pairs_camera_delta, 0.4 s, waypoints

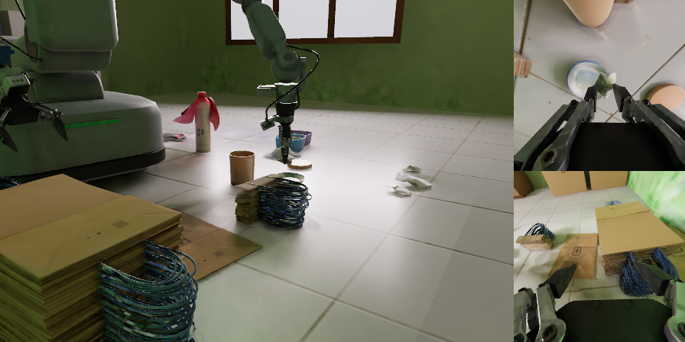R -444 -54 806, 65 71 -28, -61 26 -75, 101. L 91 -36 1268, 0 96 29, -1 -29 96, 27. Camera 413, 0 -96 -29

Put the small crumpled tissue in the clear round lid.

L: position x=+11 y=+20 z=-27 rotation rx=-0.1 ry=-11.0 rz=-3.4 grip=-17
